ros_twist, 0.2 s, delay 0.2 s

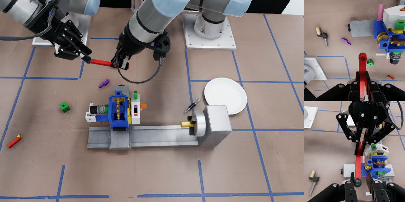R 424 -145 287, 6 63 -78, 100 1 8, 28. L 429 -62 255, -10 -47 -88, 99 -8 -7, 12. Camera 869 17 792, -49 6 -87, 2 100 5

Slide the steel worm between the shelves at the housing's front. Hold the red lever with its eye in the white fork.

right_twist: {linear: {x: -0.003, y: -0.002, z: 0.005}, angular: {x: 0.05, y: 0.07, z: -0.03}}
right_gripper: {position: 0.028}
left_twist: {linear: {x: -0.001, y: -0.011, z: 0.011}, angular: {x: 0.02, y: 0.01, z: -0.03}}
left_gripper: {position: 0.000}
